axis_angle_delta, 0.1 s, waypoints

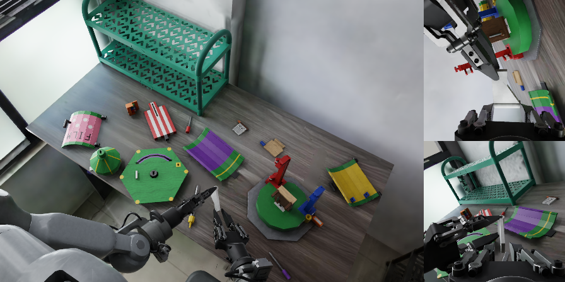R 346 213 147, 58 75 -33, 63 -66 -39, 25. L 386 268 143, 93 -25 -27, -16 39 -91, 42. Camera 62 53 1073, 43 28 -86, 54 -84 0

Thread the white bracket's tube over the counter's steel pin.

right position: 0.5 0.5 -0.1; rotation: 0.23 0.09 0.97 0.9; gripper: 2.6
left position: 0.1 0.1 0.0; rotation: 0.80 0.54 0.28 0.7; gripper: 0.0
